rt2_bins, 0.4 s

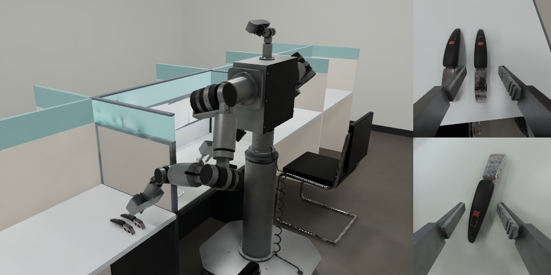R 418 -77 38, 56 7 -83, -30 -92 -27, 43. L 288 581 55, 57 -5 -82, -8 -100 0, 45. Camera -761 1504 906, 55 -76 -34, -81 -59 0

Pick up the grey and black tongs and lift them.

0 133 129 121 128 128 128 112 128 128 128 128 128 128 106
